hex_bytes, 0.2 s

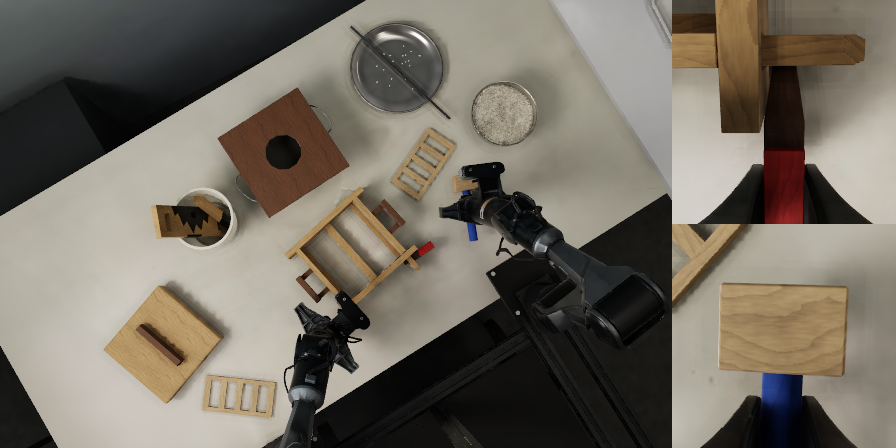R 277 1287 170, -14 96 25, 99 12 13, 16. L -4 1292 -90, 10 99 8, 67 -1 -75, 16. Camera 1331, 0 100 10, 100 0 0

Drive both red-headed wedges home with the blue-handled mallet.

800800800800800800EE17F98027F8800800800FFF
